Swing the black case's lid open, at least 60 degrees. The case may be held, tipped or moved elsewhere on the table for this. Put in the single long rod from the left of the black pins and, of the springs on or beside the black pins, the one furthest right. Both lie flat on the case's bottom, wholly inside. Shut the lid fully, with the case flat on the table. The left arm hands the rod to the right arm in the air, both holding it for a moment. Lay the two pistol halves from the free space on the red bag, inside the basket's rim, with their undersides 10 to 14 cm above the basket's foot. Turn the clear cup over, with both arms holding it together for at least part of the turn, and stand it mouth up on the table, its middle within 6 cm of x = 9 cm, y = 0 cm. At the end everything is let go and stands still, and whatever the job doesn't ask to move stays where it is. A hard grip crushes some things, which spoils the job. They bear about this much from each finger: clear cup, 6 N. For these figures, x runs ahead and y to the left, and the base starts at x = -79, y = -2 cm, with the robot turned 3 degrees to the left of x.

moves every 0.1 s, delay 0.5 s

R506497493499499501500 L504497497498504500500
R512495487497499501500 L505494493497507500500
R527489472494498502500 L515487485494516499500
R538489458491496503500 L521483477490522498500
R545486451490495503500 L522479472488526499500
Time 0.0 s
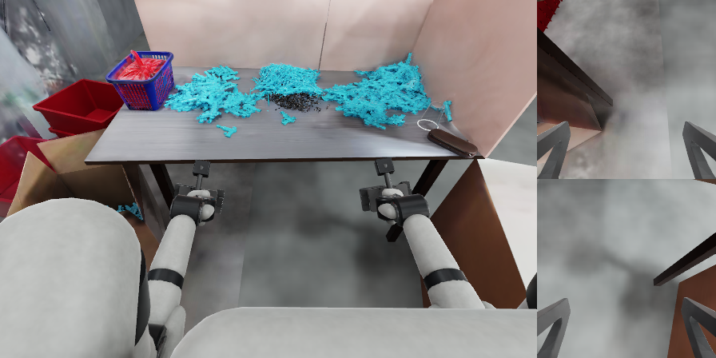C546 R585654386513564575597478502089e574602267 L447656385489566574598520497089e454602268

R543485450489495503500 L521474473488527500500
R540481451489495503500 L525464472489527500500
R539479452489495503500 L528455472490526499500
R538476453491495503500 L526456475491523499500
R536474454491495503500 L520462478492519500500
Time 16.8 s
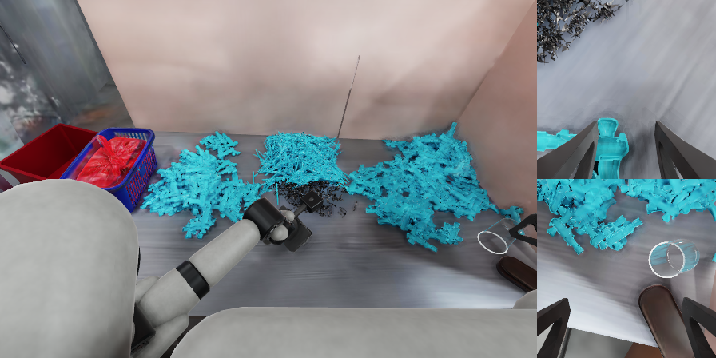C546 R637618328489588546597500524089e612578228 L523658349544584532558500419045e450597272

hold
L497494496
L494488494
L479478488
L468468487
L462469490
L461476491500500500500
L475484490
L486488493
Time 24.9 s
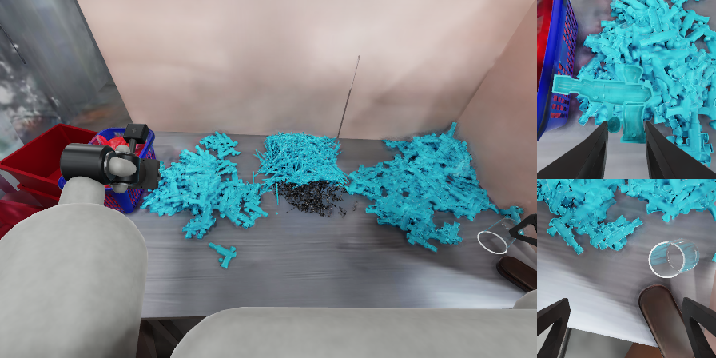C546 R637618328489588546597500524089e612578228 L425619369499576565600502499029e435595262

L453508512501495501490
L470514508500498501490
L485515506
L489515503
L493507502
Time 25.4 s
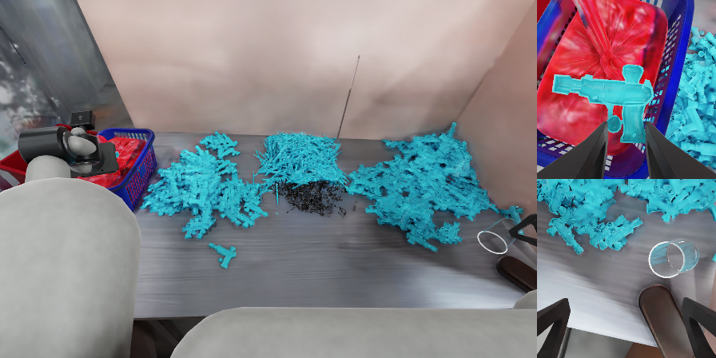C546 R637618328489588546597500524089e612578228 L395617378483574565596499526029e434588272

L495502502
L497497502501500500514
L498496502501500500510
L499496501501500500509
L499496501
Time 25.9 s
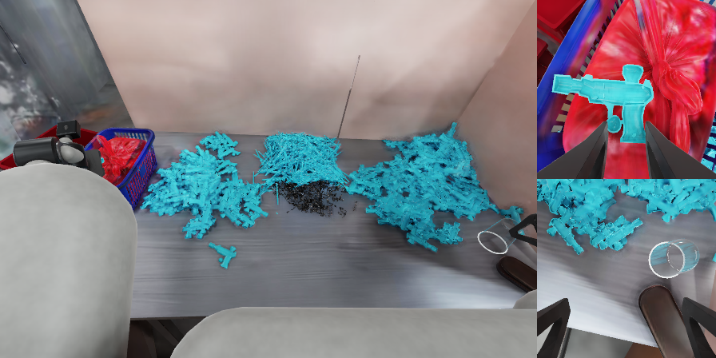C546 R637618328489588546597500524089e612578228 L383626381480574565595500530029e431582277

L499496501
L499497500
L500497501
hold
hold
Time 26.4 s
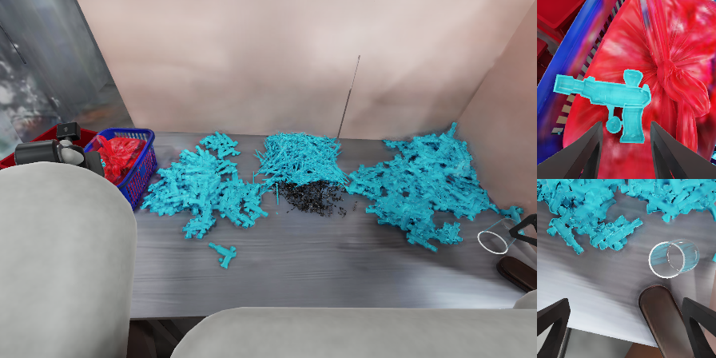C546 R637618328489588546597500524089e612578228 L382627381480573565595500530037e431582277

L500498500
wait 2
L500493498
L500487497
L505475493500502500500
L509470488499503500500
L515481487498514501500
L520493488497524502500
L522505484496528503500
L525510484496528503500
L528510484497528503500
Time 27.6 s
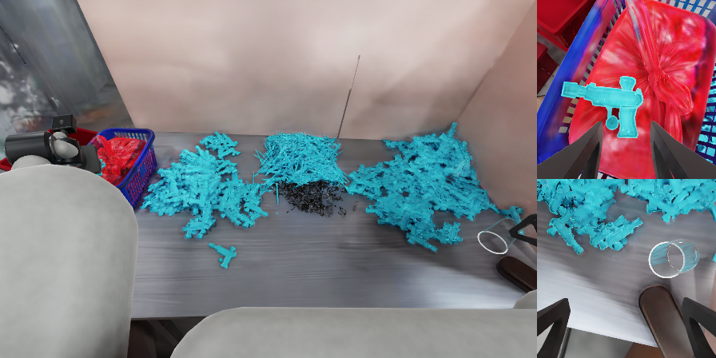C546 R637618328489588546597500524089e612578228 L384619380481573566596500528037e429581275

L529510485497528503500
L529511485497528503500
L528511485497528504500
L527511484497528504500
L528511484497528504500
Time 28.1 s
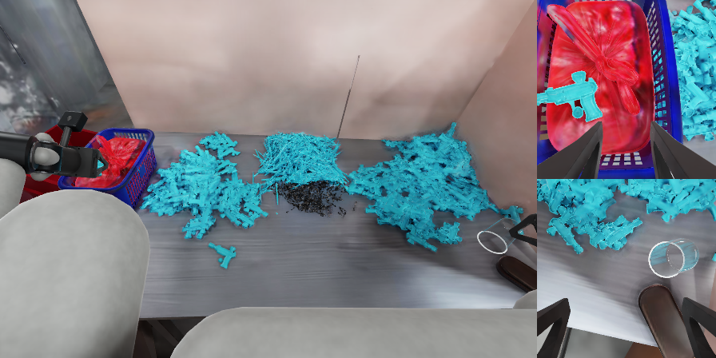C546 R637618328489588546597500524089e612578228 L394616374508574567599503485037e418576263

L528512485497528504500
L528512485497528503500
L530512485497528503500
L529510486498528504500
L536512485499528503500
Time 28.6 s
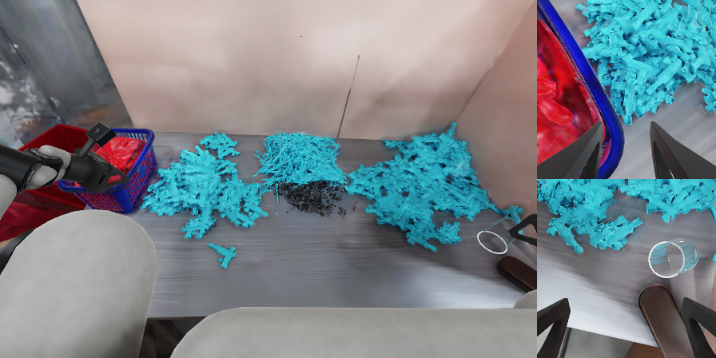C546 R637618328489588546597500524089e612578228 L410620368536577553578506438037e412569256

L538515484499527502500
L543519482498528502500
L543520482498528502500
L543519484499527501500
L543519485499527501500
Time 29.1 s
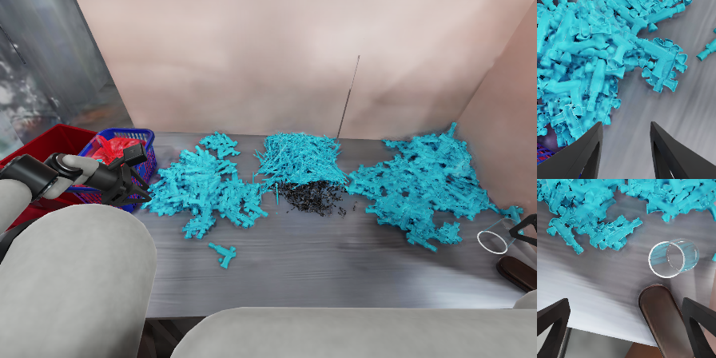C546 R637618328489588546597500524089e612578228 L427627359553581525535505407037e411565258

L539518486499524501500
L535514489500521501500
L522508495500514501500e507498515
L515504498500508500500e503492513
L505498504502503500500
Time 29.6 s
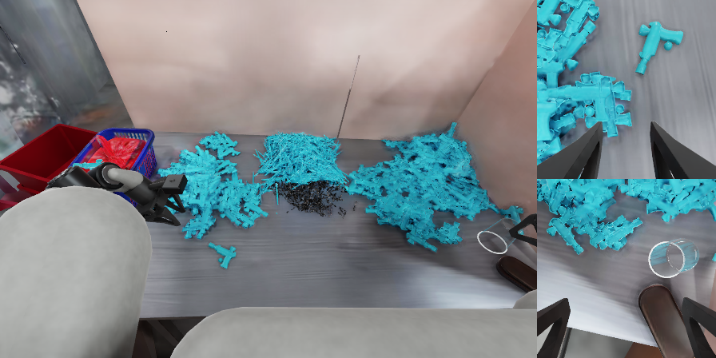C546 R637618328489588546597500524089e612578228 L448639347554584493484502401037e416570264

L501497507
L500499505
L501500504
L502499504
L503499504
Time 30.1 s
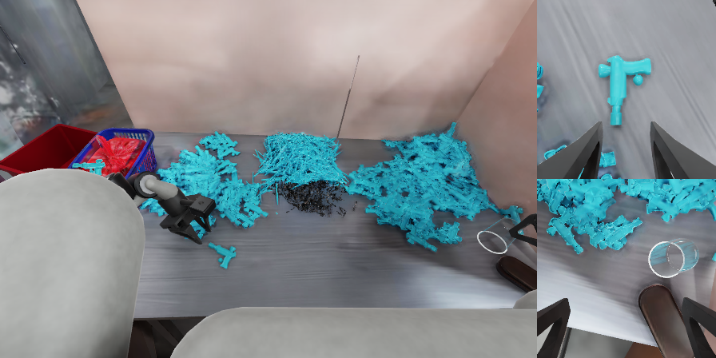C546 R637618328489588546597500524089e612578228 L461646340548584475456498410037e420573270

L502499503
L501499502
hold
hold
hold
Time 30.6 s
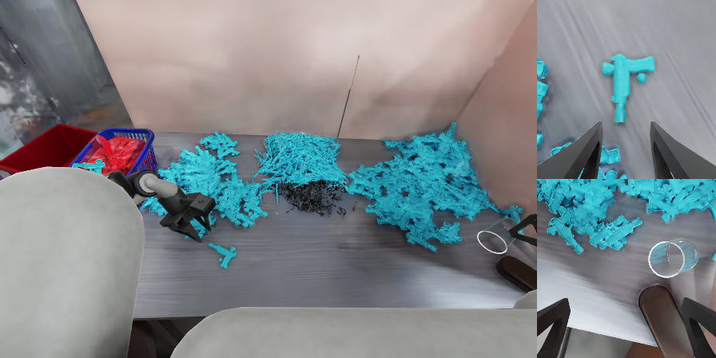C546 R637618328489588546597500524089e612578228 L461645341548584476456499410037e420572270

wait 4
L502503499
L504507498
L511516495
L516524493499499500500e507506503
L518528490e508507503
L515525491
L510515496
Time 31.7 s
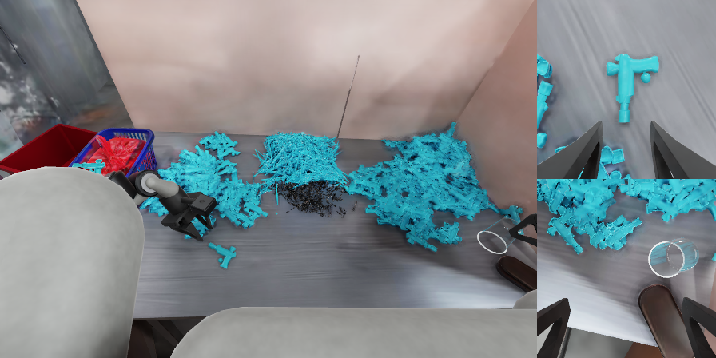C546 R637618328489588546597500524089e612578228 L461646342548585477457500410037e421573270

L507510496
L504506496
L503505496
L502503496
L502502497
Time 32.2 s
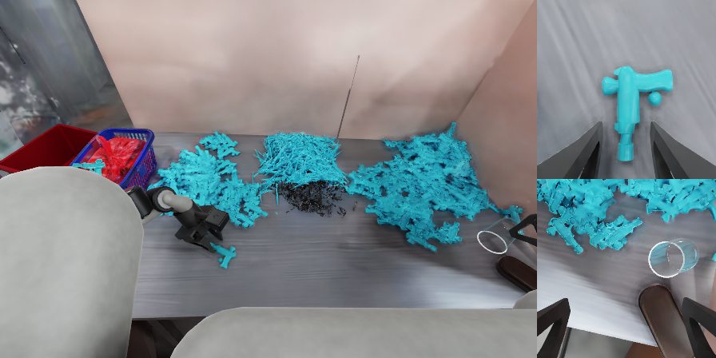C546 R637618328489588546597500524089e612578228 L468656340548585477457500410037e424576271

L501502496
L501502496
L501502496
L501501497
hold
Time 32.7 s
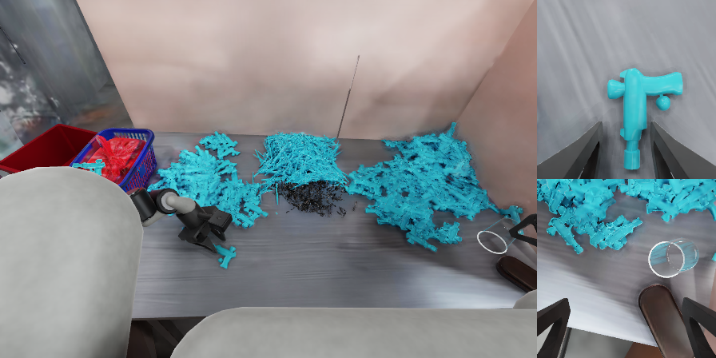C546 R637618328489588546597500524089e612578228 L469658340548585478458501409037e425578272

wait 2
L500500499
L500501499
hold
L500501500
L500501501500499500462
L500500501500499499462
L501500500500500499477
L500500500500500500484
L500500500500499500484
L500500500500500500484
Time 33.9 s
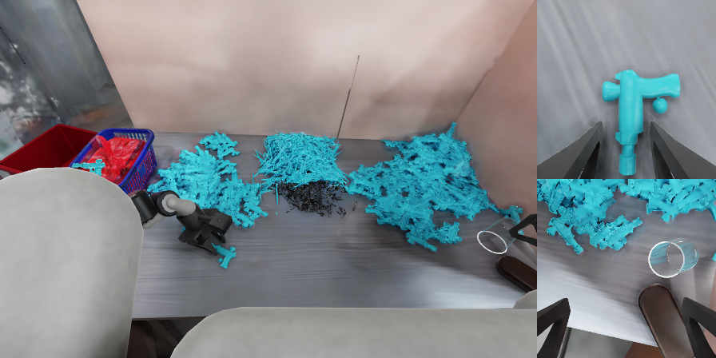C546 R637618328489588546597500524089e612578228 L469659339548585478458500409030e425578271

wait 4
R505503505 L498494501
R510507511500501500500 L497488502
R522514523501504500491 L492475504
R531517535503505499491 L485463507
R532514536503505499489 L479463509500491500490
R530509533503504499494 L475465514502481500490
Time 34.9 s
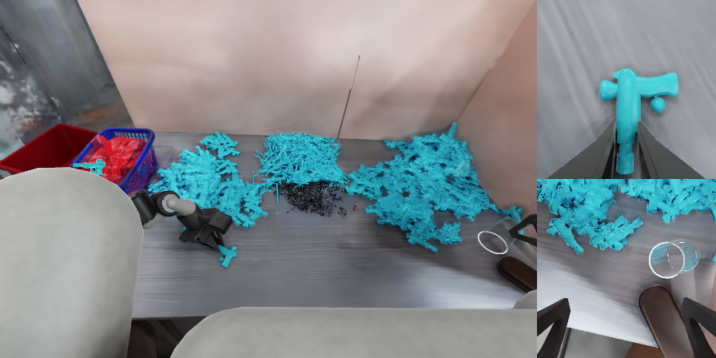C546 R637618328488588546597500524089e612577229 L469659340548585478458500409017e425578271

R523502525503503498500 L472472515503474499490
R515498516502502498500 L471480509501472498490
R506497508 L470483508500472498490
R505497503 L470481511501472499490
R502499501 L472479513502472499490
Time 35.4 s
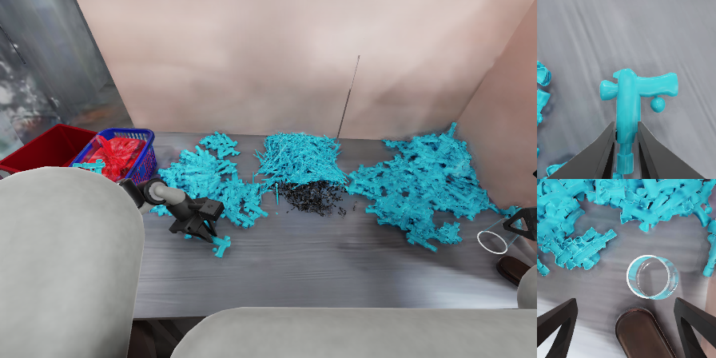C546 R648629340489587548598503518075e615576240 L464648342552584483467501406017e420572269

L473480512502473498490
R502500500 L474481511501473498490
R503500500 L474481510501472498490
L477479510502472498490
L476480511501472499490
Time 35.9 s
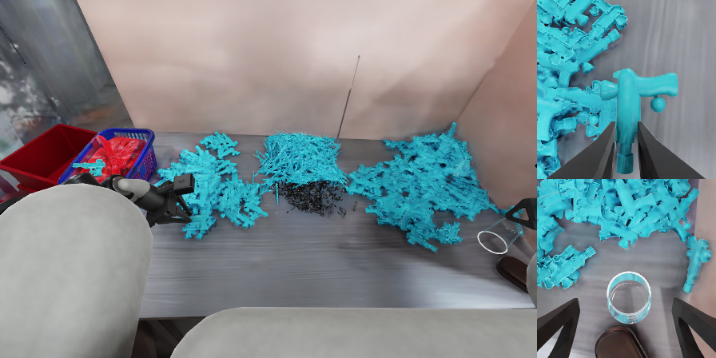C546 R653629345491586550599501516074e616574247 L450638350556582515519505402017e411559262

L477480511501473499490
L479477512502473498490
L481474512503473498490
L482477510502472498490
L484480509502474498490
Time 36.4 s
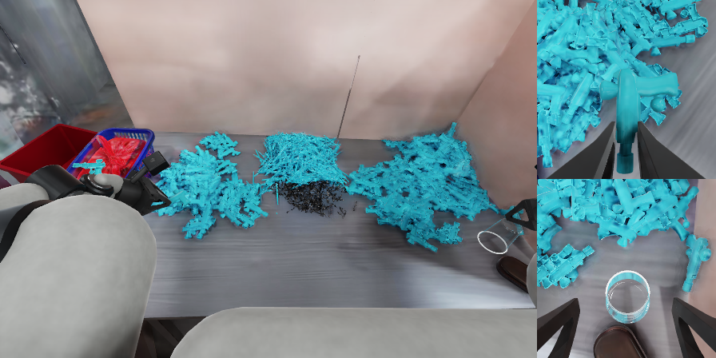C546 R653630345491586550599501516074e616574247 L436630357543579545567506426017e407547259

L486481510502475497490
L489484510502478497490
L491487509502480497490
L490490508502482497490
L490491508502484497490
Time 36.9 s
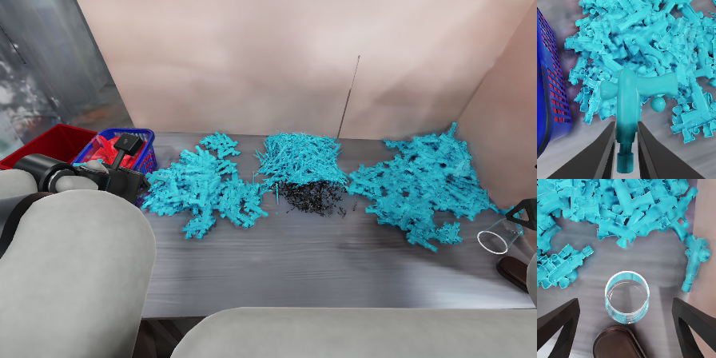C546 R653629345492586550599500516074e616574247 L423621363516576563595505470017e407541259

L480484518503487499490
L470470531506488501490e514475523
L458469543508488501490e510494522
L457483539506489499490
L471513521501493497490
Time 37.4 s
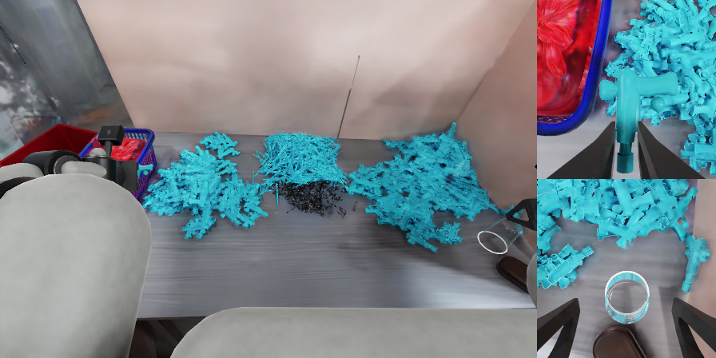C546 R653629345492586550599500516074e616574247 L417620364495576565600501506017e408542262

L484527513500497497490
L495526509500500497490
L499521507500502497490
L502510507501502498490
L502503505
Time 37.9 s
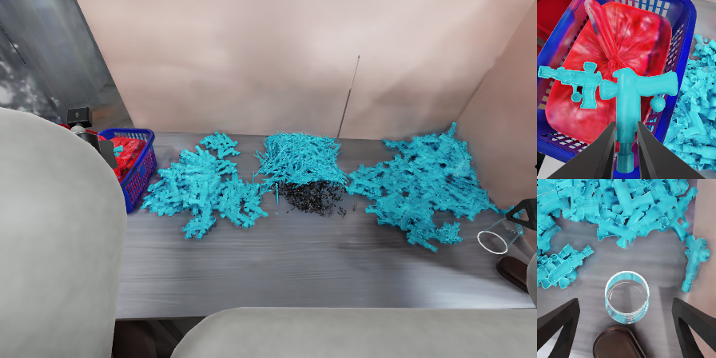C546 R653629345492586550599500516074e616574247 L396614376478572566596502529017e414538272

L503499504501501499514
L503498503501501499510e502495503
L503496504501501499508e502494503
L504493506502502498500
L505492507502502497500
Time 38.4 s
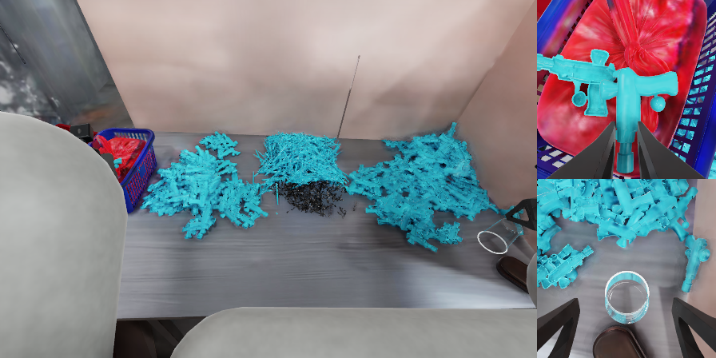C546 R653629345492586550599500516074e616574247 L391626378478573564595501531017e417547277

L504492506
L502494504
L502497502
hold
hold
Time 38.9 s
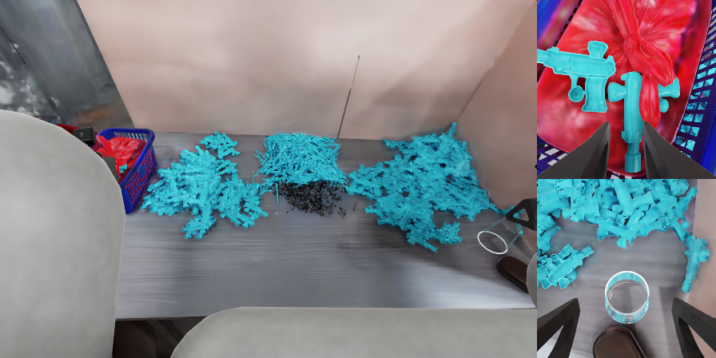C546 R653629345492586550599500516074e616574247 L391628378478574564595502530026e417547278

hold
hold
hold
hold
R500503500 L500493498
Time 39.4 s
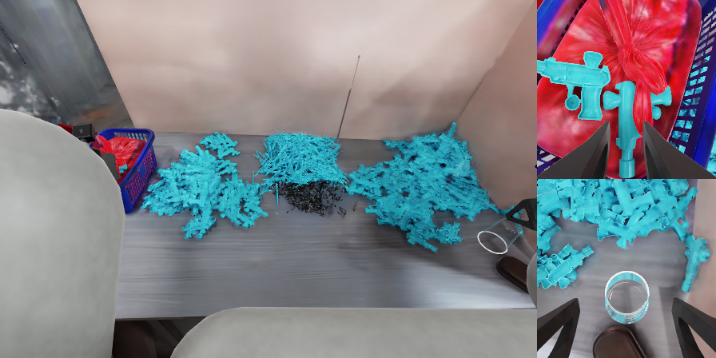C546 R653629345492586550599500516074e616574247 L392627379480573565596500530026e417546278

R500507500 L500486497
R500516499500500500491 L497473495
R500523500500500500491 L495466493
R500525500500500501495 L493472493500498503500
R500521501 L493480495500498503500
R501512502 L497493496
R500506502 L498499496
R500502501 L496501496e502493501
L497501496e502494502
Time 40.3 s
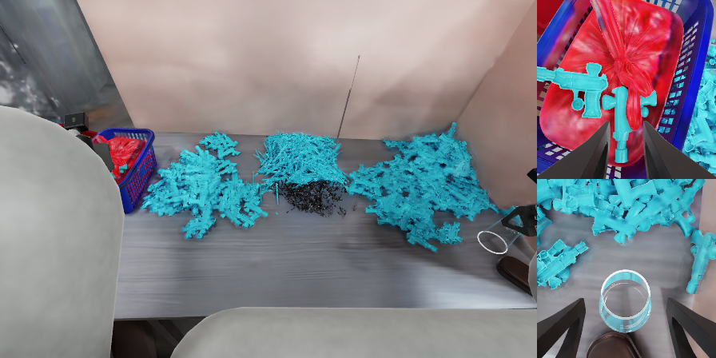C546 R653637345492587549599500517065e615575248 L393617378482573566596498529026e415540275

L495496501
L499495503
hold
L498500498
hold
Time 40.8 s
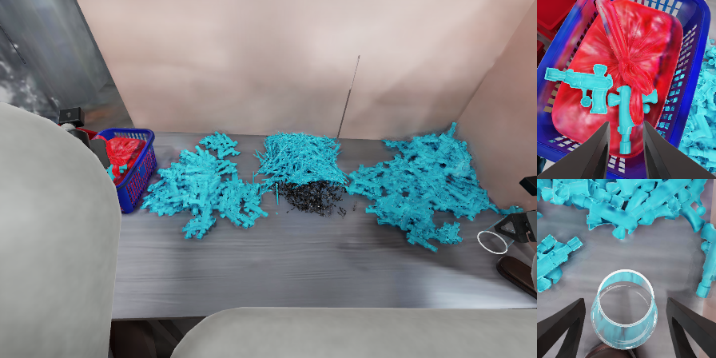C546 R654643345491586550599500517065e614577249 L393615376481574564596500529026e415536274

hold
hold
hold
hold
R500499500500501500495
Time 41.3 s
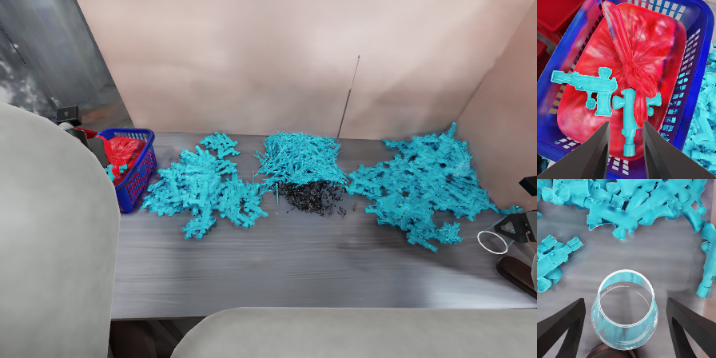C546 R654643345491586550599501517065e614577249 L392614377480573565595499530026e415536274

R500499500500500500495
R499499500500500500495
R500498500500500500495
R500499500500500500495
R500499500500500500495
R500499500500500500495
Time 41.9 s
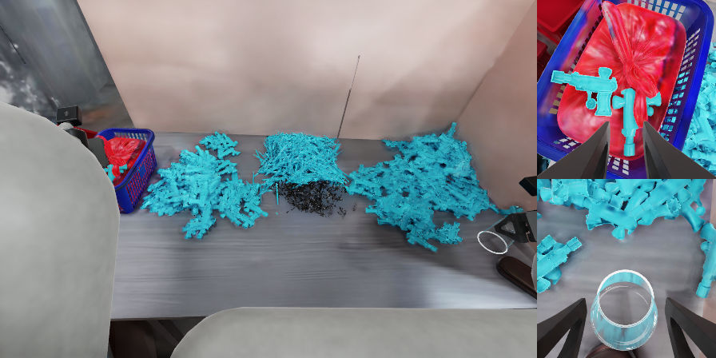C546 R654643345492586550599500516061e614577249 L392614377480573565595500530026e415536274

hold
hold
hold
hold
hold
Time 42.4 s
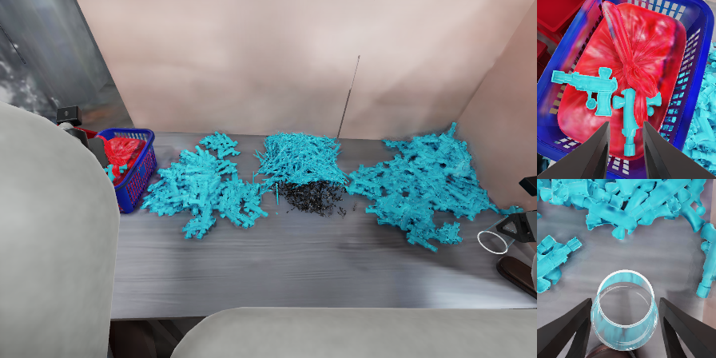C546 R654643345492586550599500516052e614577249 L392614377480573565595500530026e415536274

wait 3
R499493499 L505500500501501497500
R498488499 L509501499501502495500
R496476498 L519503496503506489500
R494466496499500502500 L528505494505509483500
R486462496500499503500 L532508490505509480500
R480464496500499503500 L535510488504510479500
R460476497500497510500 L538509488505511479500
R445485499500496516500 L537508489505510478500
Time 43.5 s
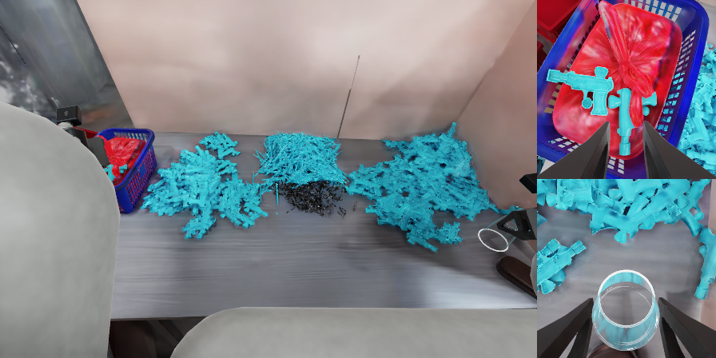C546 R653640346492586550599500516050e614577248 L394613377484573567596494529026e415535273

R437491501501496518500 L537509488505510478500
R436495502502497518500 L538509489505510478500
R436495503502497517500 L539508488505511478500
R438493504502497516500 L539507489505511478500
R439491506503497516500 L538506490506510478500
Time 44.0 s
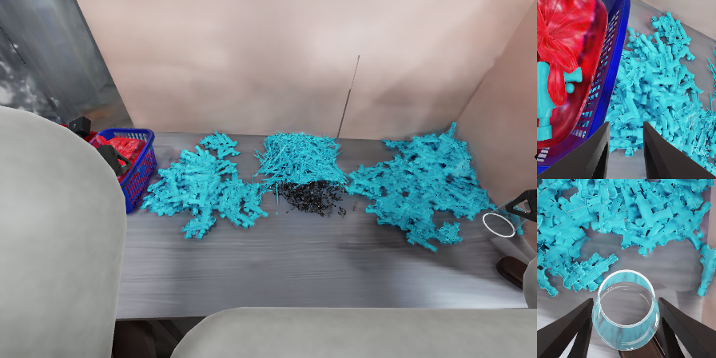C546 R642621345484584551598507518050e615576244 L412616374521564574591459510026e412534269

R438492505503497516500 L541506491506510477500
R438492504503497516500 L540505490506510477500
R437491505503497516500 L541505490505510477500
R438491506502497516500 L548505488505511477514
R438491505502497517500 L554505487505511478514
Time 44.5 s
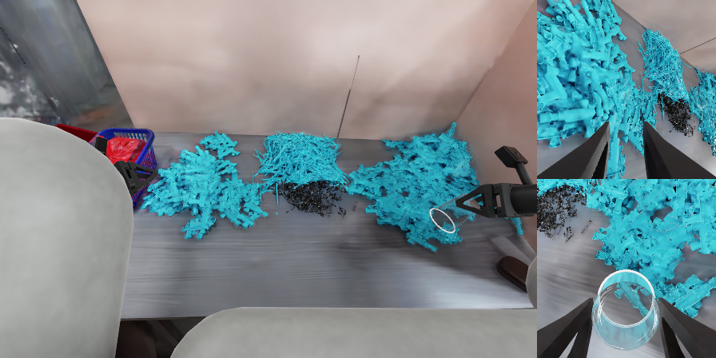C546 R611619346457574552590535525050e608585243 L431619368556543571568428490026e412539267

R439490505503497517500e474517506 L557505485505511478521
R438490505503497517500e474515504 L556504485505511478514
R439490505503497516500 L555503485505510478520
R440490505503498516500 L555502485506510478514e520542503
R438489505503498516500 L555501485506511478520e524543503
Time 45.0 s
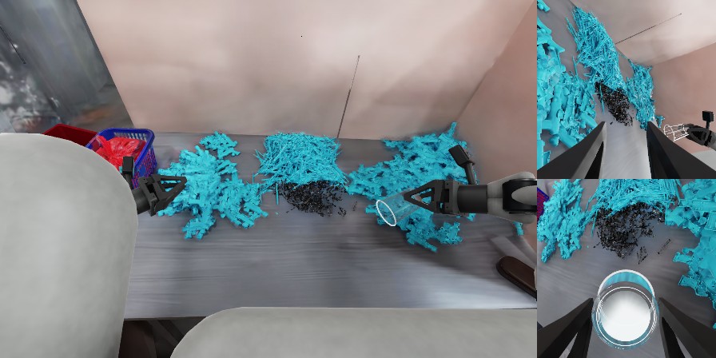C546 R579617349436557551576557531050e596596247 L452620364577509563533410473035e414552270

R439491504502498516500e474509501 L553503485505510479514
R447492504502498515500e483505500 L545503486504508482517
R458495503501498512500 L538501489503507484511
R473498502500499508500 L523498494503505490506
R484498503501500505500 L515498496502503493500
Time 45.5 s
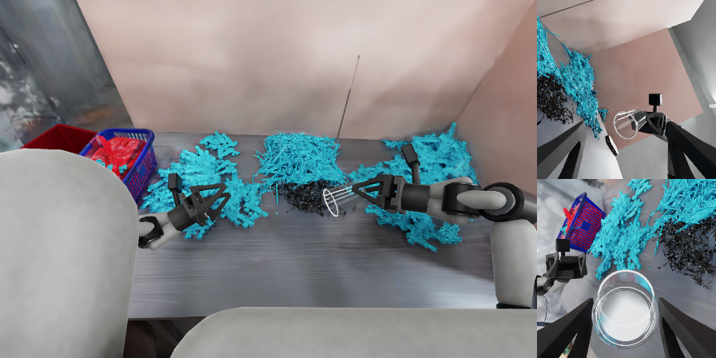C546 R548613351420535549555574538050e581605250 L478621358584473547493408461067e422569273

R493499502 L506498497501502496500
R497500500 L502500497
L500499497e500504496
L500499497e500504496
L501501496
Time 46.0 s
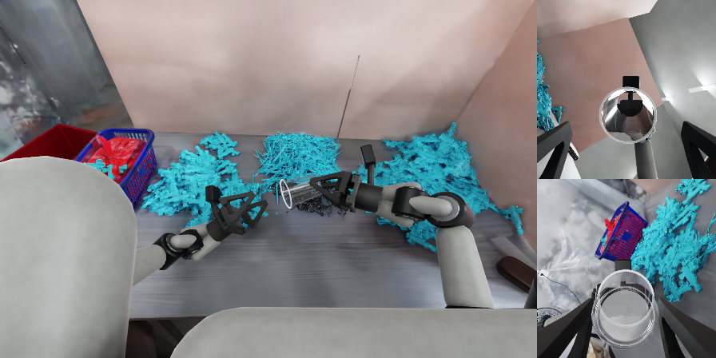C546 R525610353413515546537583542050e572608251 L497622353579451536467416458087e433582276

L502500496
L502500497
L501499498
hold
L500498499
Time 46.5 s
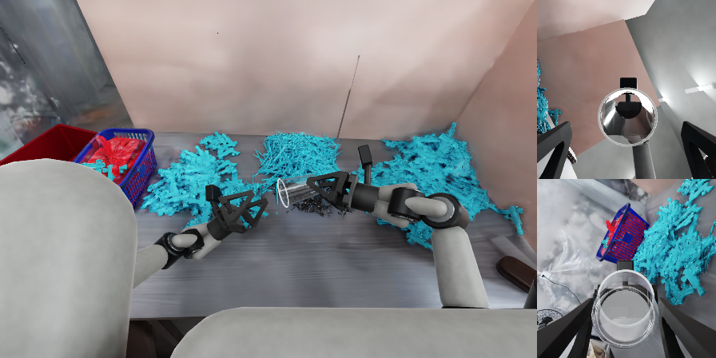C546 R524610353413514546536583542050e572608251 L496622354578449536465416458087e434583276

hold
hold
hold
hold
L504497501
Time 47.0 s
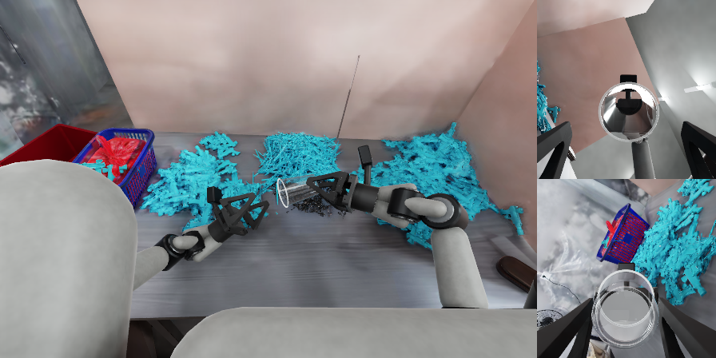C546 R524610353413514546536583542050e571608251 L497623352579449535465416458087e435584276

L509495501
L517490503
L524488504
L525488503499499501493
L521491503499499501493
L513495503
L508497503
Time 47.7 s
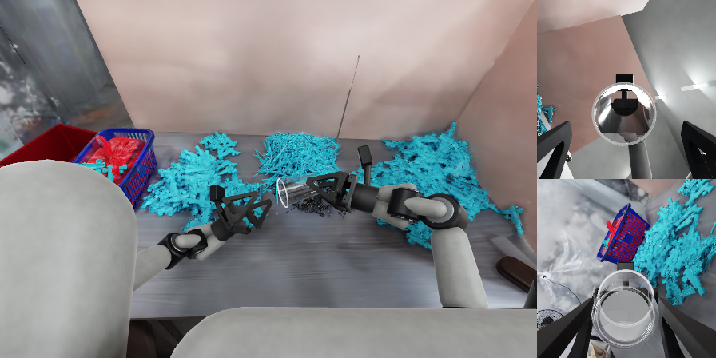C546 R524610353412514546536583542050e571608250 L500620352578448534463417458087e435584275

L504499503e501504496
L502500502e501504496
L501502501
L501501502
L501500502
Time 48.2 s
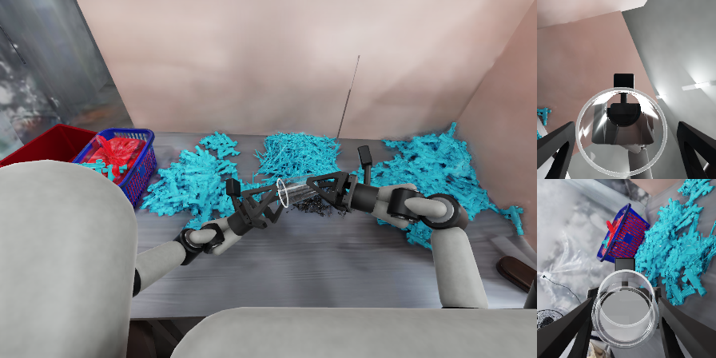C546 R524610353412514546536583542050e571608250 L510615352579448533463417458080e435584275

L501501502
hold
hold
hold
L500499501500499500495
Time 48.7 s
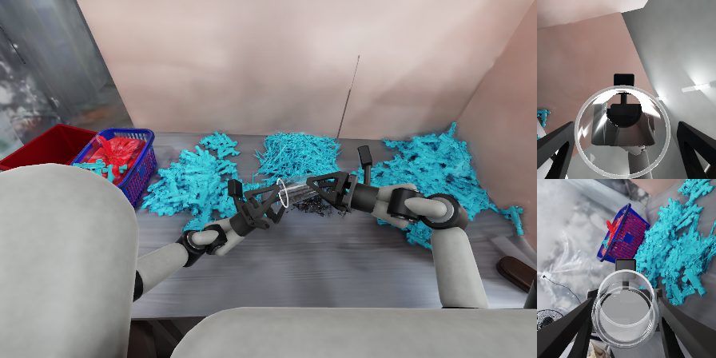C546 R524610353412514546536583542050e571608250 L511615352578448534463417459080e435586274

L500499501500499500495
L499499500500500500495
L499499500500500500495
L499499500500500500495
L499499500500500500495
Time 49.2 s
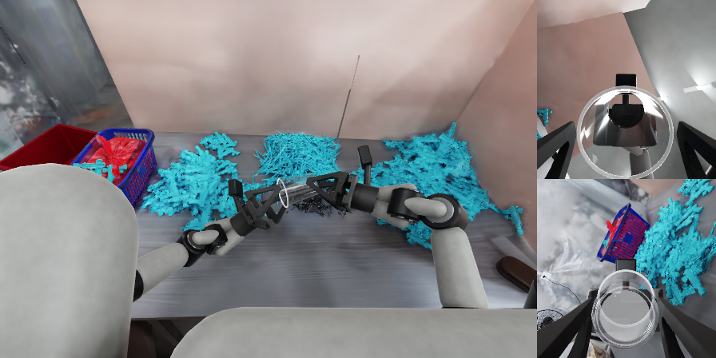C546 R524610353412514546536583542050e571608250 L511616352579449535464416459079e435586274

L499499500500500500495
L500499500500500500495
hold
hold
hold
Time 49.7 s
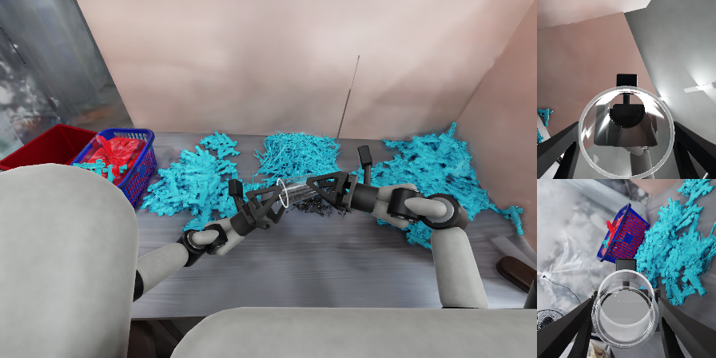C546 R524610353412514546536583542050e571608250 L511616352579449535464416459069e435586274

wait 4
R500500500500500502500 L500498500500500502500
R501500500500500504500 L499498500500500505500
R501502499499500510500 L499496500501500511500
R502502500499500515500 L498494501501499515500
R501503499500500518500 L499492501500500518500
R501502499500500519500 L498492501500500518500
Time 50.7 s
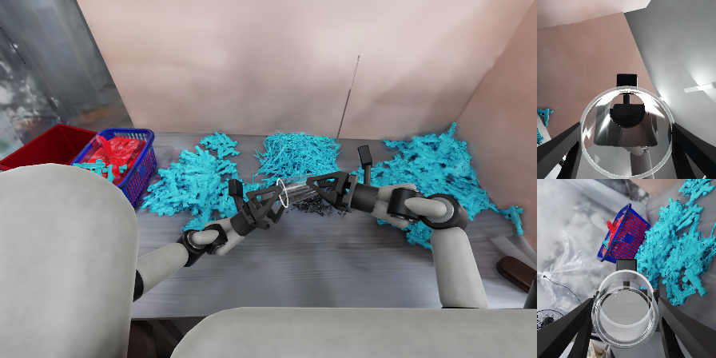C546 R524610353412513546535583543050e571608250 L511616353579449535464416459066e435585274

R500502499500500519500 L498492501501500518500
R500503499500500518500 L498492501501500518500
R500503499500500518500 L499492501500500518500
R499502499500500518500 L500492502501500518500
R499502499500500516500 L500492502501500516500
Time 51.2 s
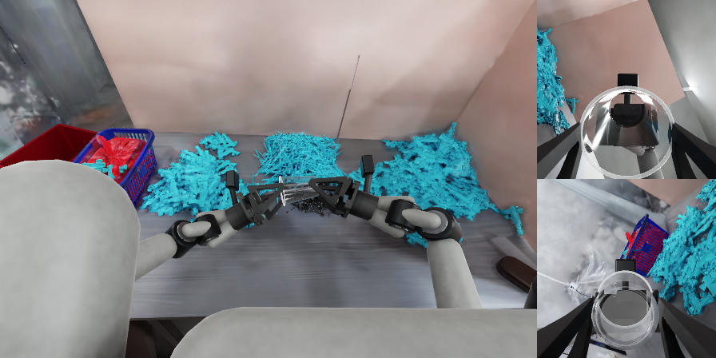C546 R525611354412494547517589543050e571609249 L511614353588468535484410459066e428578273

R499501499500499515500 L500493501501500515500
R499500499500499511500 L500494501501500511500
R499499500500500506500 L499496501501500507500e497495499
L500497500501500503500e499500498
R500498501 L501498499
